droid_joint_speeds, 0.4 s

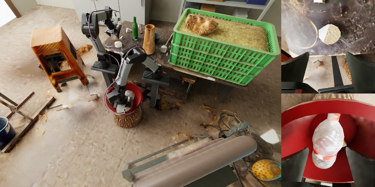R joints 142 128 63 -25 -7 -54, -246 -26 340, -8 -9 -99, -26 96 -7, 86. L joints 6 75 56 -41 9 15, 291 244 574, 49 -10 -86, -19 -98 1, 86. Camera -767 -314 1318, 55 16 -82, 27 -96 -1

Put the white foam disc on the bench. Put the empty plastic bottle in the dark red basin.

[-0.02, -0.31, 0.06, -0.37, 0.00, -0.02, 0.00, 0.00, 0.00, 0.00, 0.00, 0.00, 0.00, 0.00]
